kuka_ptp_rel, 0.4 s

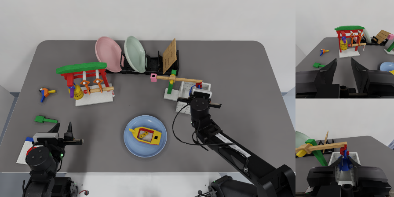R joints 23 77 37 19 30 13, 394 -235 168, 92 -18 -35, -19 -98 0, 14. L joints -1 12 22 -27 0 -1, 229 302 189, 94 2 -33, 2 -100 0, 39. Camera -3 -9 880, 45 -1 -89, 0 -100 1

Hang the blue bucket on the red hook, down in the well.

R: PTP_REL {A1 -0.18, A2 3.35, A3 -3.04, A4 6.51, A5 -0.13, A6 -0.03}
R: GRIP(0.0)
L: GRIP(39.8)
